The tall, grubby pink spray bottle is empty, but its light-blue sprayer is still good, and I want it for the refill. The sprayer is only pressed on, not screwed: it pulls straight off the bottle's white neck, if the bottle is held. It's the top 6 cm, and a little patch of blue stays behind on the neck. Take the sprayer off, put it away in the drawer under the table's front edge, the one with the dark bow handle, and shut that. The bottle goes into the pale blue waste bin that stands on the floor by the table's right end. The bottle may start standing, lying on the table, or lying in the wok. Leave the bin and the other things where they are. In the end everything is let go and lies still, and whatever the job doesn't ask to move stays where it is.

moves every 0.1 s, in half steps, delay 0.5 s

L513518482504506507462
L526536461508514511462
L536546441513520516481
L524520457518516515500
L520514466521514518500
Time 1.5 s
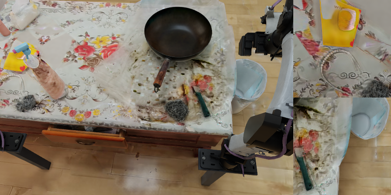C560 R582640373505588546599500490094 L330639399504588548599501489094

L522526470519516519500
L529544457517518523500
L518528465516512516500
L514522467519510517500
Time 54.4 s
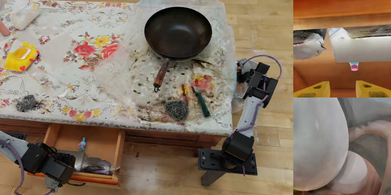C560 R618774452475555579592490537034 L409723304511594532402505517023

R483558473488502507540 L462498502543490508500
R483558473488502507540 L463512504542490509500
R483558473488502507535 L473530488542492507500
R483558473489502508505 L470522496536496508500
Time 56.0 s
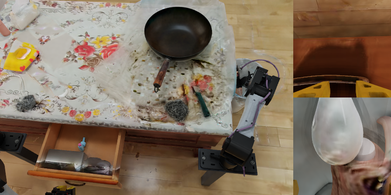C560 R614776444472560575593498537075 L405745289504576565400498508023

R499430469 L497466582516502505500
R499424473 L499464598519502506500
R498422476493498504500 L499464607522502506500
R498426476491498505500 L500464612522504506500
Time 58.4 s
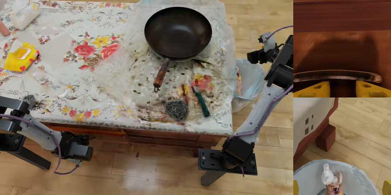C560 R621714439474555579593491536075 L413744342507580560401500512023

R495520482491500505500 L491454512521498500524
R495520482491500505500 L487444489521496500524
R495520482491500505500 L480438472521496505512
R494518485491500505500 L475450475515496507500
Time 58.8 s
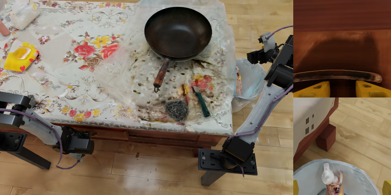C560 R621714439474555579593491537075 L413744346507580560401500512023

R495516487493500504500 L472458474511496508500
R495512491 L467462481512494509500
R494510494 L469462481511494508500
R494508494 L473462480511494508500
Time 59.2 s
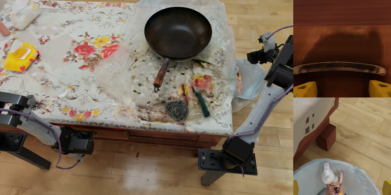C560 R621714439474556579593491537075 L414740344510577563401503513047

R497508495 L476462486510496506500
R497508495 L476464493510494506500
R498506496 L475466496509496509500
R498506496 L476466493509496509500
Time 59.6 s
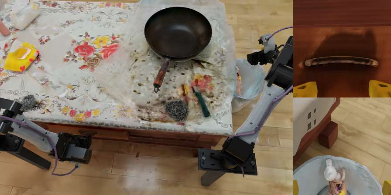C560 R621715438474557578593493537075 L414738338510577564401502513047

R496506497 L479466491508498507500
R498506496 L478468494508498507500
R498506496 L478470501508498507500
R498506496 L480472504508498507500
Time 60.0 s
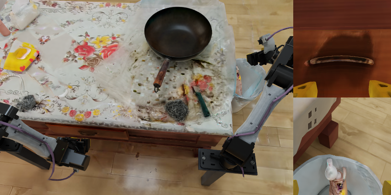C560 R621715437473557577593493537075 L413736335509576564401502512047

R498506496 L481474506508498507500
R498506496 L481474508508498507500
R498506496 L481474508508498507500
R498506496 L483474507508498507500
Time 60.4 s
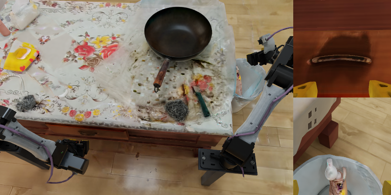C560 R621715437473557577593493537075 L413735332509576564401502512047

R498506496 L483474507508498507500
R498506496 L483474507508498507500
R498504496 L481474508508498507500
L481476508508498507500
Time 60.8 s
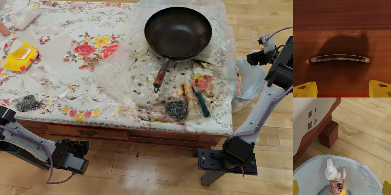C560 R621716437473557577593493537075 L412735333509576564401502511047

L481476508508500507500
L481476508508500507500
L481476508508500507500
L481476508508500507500
L481476508508500507500
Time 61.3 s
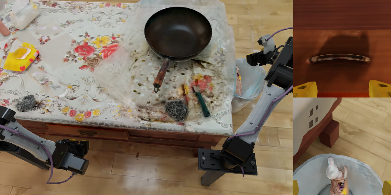C560 R620716437473558577593494537075 L413735332509576564401502511047

L481478508508500507500
L481484508507500508500
L483492507506498506500
L486496508506498506500
L488496507505498504500
L489496506505500504500
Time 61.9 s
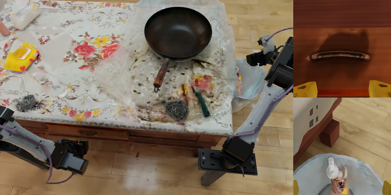C560 R620716437473558577593494537075 L412733332509575565401502511047

L491498505
L491498505503500505500
L491498505
L491498505
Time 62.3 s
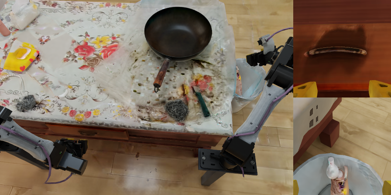C560 R620716437473558577593494537075 L412732333508575566401501511047

L491498505
L491498505
L491498505
L495498503
L496498502
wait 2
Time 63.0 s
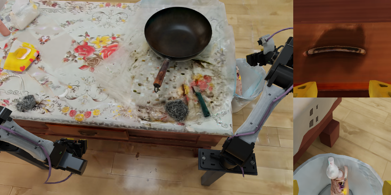C560 R620716437473558577593494537075 L411732333507575566401500511047

hold
hold
hold
hold
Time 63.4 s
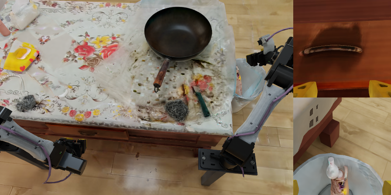C560 R620716437473558577593494537075 L410732333506574567401499511047

done
